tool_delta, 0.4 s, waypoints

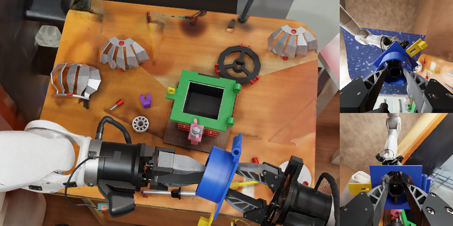R 92 743 200, -94 -7 35, 31 -64 70, 34. L 47 739 210, 99 10 -9, -10 99 -6, 41. Camera 924, 0 92 39, 100 0 0

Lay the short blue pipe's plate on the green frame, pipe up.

R500500500500500500466 L500501513501500499501
